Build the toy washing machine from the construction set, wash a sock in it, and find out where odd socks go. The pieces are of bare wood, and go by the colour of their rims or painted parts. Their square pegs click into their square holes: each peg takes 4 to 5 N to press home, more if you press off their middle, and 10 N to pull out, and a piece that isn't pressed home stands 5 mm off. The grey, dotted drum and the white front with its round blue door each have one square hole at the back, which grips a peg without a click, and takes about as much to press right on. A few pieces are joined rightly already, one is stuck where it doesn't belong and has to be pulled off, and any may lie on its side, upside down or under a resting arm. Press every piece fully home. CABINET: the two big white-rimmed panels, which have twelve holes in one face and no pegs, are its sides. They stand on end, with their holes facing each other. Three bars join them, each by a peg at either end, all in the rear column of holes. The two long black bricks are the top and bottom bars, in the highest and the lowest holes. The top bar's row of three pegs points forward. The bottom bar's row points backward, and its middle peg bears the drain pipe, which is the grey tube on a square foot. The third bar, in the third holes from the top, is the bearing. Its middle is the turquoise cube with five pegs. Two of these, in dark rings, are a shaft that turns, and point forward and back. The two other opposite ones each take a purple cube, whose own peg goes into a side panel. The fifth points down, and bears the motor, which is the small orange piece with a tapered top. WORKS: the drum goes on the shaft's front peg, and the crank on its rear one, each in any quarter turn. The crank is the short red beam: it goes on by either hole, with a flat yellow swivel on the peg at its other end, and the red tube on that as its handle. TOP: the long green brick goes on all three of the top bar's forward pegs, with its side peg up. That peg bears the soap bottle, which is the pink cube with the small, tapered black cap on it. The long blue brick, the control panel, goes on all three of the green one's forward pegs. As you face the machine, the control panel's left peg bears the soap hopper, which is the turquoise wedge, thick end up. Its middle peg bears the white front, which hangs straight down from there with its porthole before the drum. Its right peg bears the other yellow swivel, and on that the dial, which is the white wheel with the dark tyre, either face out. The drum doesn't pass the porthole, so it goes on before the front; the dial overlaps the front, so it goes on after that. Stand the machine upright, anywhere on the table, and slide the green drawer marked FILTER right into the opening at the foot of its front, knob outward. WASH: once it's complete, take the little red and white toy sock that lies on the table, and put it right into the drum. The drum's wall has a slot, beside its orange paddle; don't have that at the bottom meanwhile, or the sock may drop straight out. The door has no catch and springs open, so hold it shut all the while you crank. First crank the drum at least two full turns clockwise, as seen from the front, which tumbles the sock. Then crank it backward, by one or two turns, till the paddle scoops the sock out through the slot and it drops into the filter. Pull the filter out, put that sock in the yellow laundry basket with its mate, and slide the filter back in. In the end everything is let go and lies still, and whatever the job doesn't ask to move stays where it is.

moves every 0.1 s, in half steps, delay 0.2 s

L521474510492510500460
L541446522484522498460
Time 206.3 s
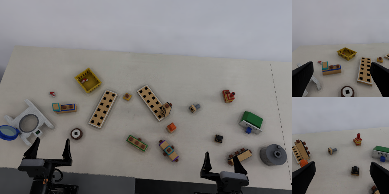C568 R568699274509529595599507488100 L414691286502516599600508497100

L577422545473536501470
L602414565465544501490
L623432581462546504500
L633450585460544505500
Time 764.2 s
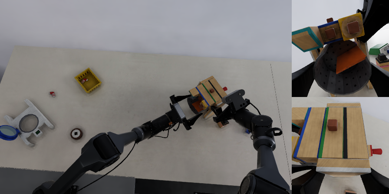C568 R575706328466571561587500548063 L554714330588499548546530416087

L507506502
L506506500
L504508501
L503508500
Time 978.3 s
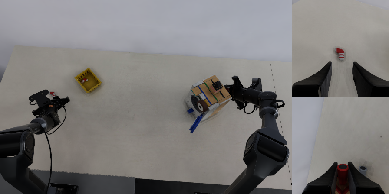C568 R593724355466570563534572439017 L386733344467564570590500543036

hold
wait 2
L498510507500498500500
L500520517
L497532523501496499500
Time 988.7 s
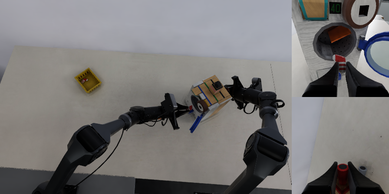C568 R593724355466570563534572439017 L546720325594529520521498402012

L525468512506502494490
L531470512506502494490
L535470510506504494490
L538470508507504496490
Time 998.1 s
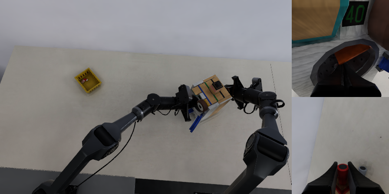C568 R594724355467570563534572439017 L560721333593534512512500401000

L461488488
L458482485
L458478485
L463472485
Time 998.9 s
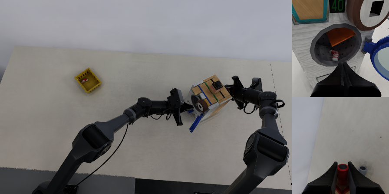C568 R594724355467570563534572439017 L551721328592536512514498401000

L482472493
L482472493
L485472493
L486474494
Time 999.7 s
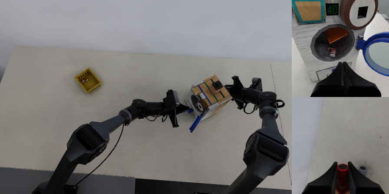C568 R594724355467570563534572439017 L546719326593536512513499401000

L497478500
L497478500
L497480500
L500482500
L500486500
L500488500
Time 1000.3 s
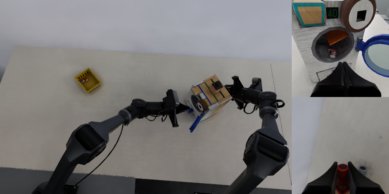C568 R594724355467570563534572439017 L546718326593535512513499401000

L500488500
L510498502
L518506502
L525510506
L527516510
L520514506
L518514505
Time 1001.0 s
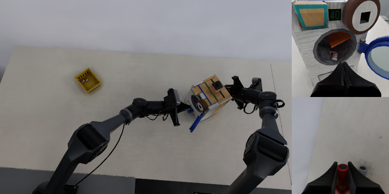C568 R594724355467570563534572439017 L548718327593533512513500401000

L515514504
L515512504
L515512504
L517510506
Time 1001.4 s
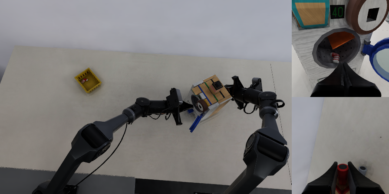C568 R594724355467570563534572439017 L551720328594533512513500401000

L514508503
L511508503
L510508502
L510508502
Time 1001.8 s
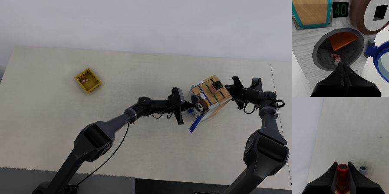C568 R594724355467570563534572439017 L553721329594533512513500401000

L508508500
L506508500
L504506499
L503504500
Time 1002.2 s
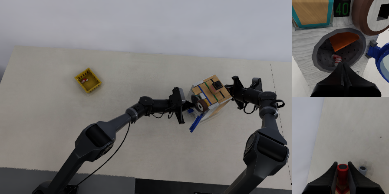C568 R594724355467570563534572439017 L554721330594533512513500401000

L503504497
L503504500
L503504500
L503504500
L501504499
L504506501
L504508504500500503500
L506508506
L506508506
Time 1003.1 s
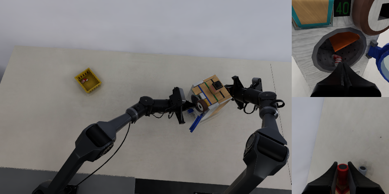C568 R594724355467570563534572439017 L554721330594533512513500401000

L508508506
L511506506
L513506504
L514506506
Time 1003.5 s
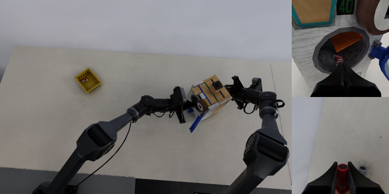C568 R594724355467570563534572439017 L555722331593534512513500401000

L515504504
L515504504
L514504506
L514506506
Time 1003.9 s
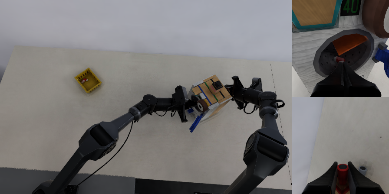C568 R594724355467570563534572439017 L557722332593534512513500401000

L514506506
L513504504
L508504503
L504506501
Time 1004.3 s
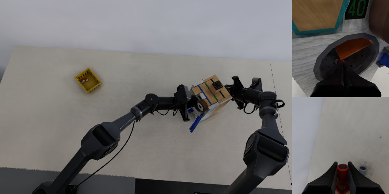C568 R594724355467570563534572439017 L559722333594533512513500401000

L501508501
L501508501
L501508501
L501508501
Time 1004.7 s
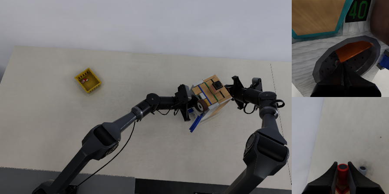C568 R594724355467570563534572439017 L560722333594533512512500401000

L501508501
L501508501
L496500496
L493494490
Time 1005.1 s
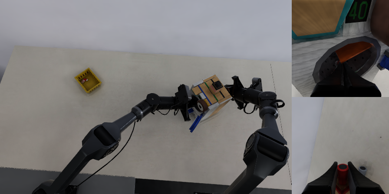C568 R594724355467570563534572439017 L560722333594533512512500401000

L482492493
L475486497
L469482497
L466482491
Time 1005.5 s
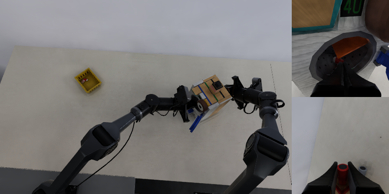C568 R594724355467570563534572439017 L558723331593535511512498401000

L463478488
L463476485
L470476487
L476476490
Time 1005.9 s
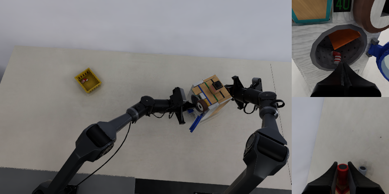C568 R594724355467570563534572439017 L553722329593536512513499401000

L480478491
L480480491
L482480493
L482480493
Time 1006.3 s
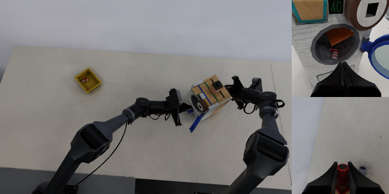C568 R594724355467570563534572439017 L549721327593536512513499401000

L483480494
L486480494
L492482497
L496484499
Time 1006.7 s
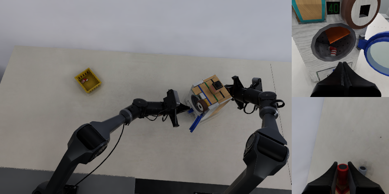C568 R594724355467570563534572439017 L546720326593536512513499401000

L497486500
L497486500
L497486500
L499488501
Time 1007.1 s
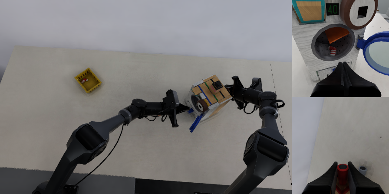C568 R594724355467570563534572439017 L546719326593536512513499401000

L500492500
hold
hold
hold
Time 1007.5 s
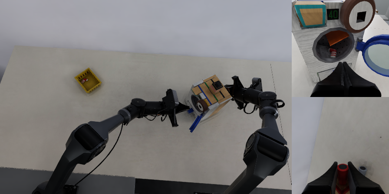C568 R594724355467570563534572439017 L546718326593534512513499401000

L497480483500502497500
L495458466500504494500
L474450430497504497500
L453450403493504501500
L444460373494506503500
L443468361496508499500
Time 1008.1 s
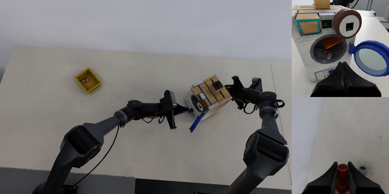C568 R594724355467570563534572439017 L542712320593534511513498401000

L465472364507506490500
L488476373519502482500
L502482398531494481500
L503488422538488482500
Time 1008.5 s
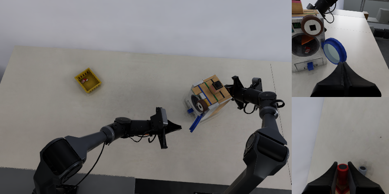C568 R594724355467570563534572439017 L533706298594532508510497401000

L488500450545478492500
L476510467550472499500
L497528497554468506500
L524540522556466509500
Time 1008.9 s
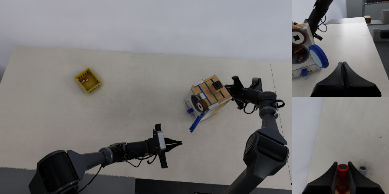C568 R594724355467570563534572439017 L532705285595523520516517403000

L570554541547472505500
L604564550535478502500
L611548557518486499500
L604530555510492499500
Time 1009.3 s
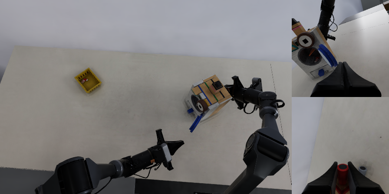C568 R594724355467570563534572439017 L538711288589517541530545416000

L545516549
L491514539
L458518543
L454514547
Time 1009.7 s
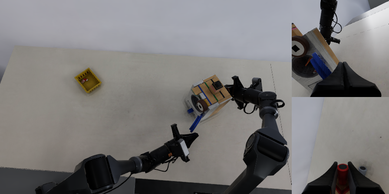C568 R594724355467570563534572439017 L551714297587512547536550421000

L464504557497504500500
L471500562
L485498565
L495496566
